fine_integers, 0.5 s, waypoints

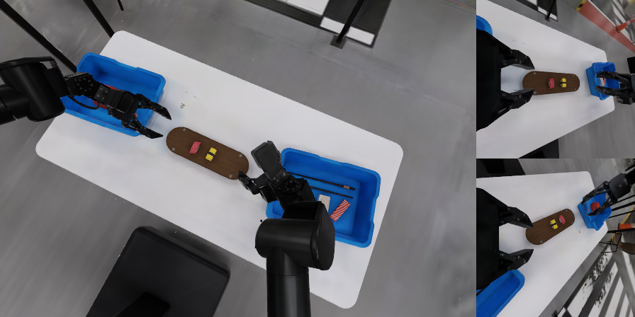R 534 -174 124, 26 53 -81, 87 -49 -4, 59. L 543 134 113, 13 -58 -80, -99 -1 -15, 53. Camera 393 -204 820, 21 11 -97, 42 -91 -1
53388,-17428,12423,-23396,-13412,-7261,5852,54283,13419,11278,18730,-19532,7638,5268

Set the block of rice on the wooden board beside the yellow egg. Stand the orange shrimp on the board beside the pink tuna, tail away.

53101,-36563,10404,-28462,-6871,-6211,5416,55663,27338,10968,18232,-24614,3589,4090
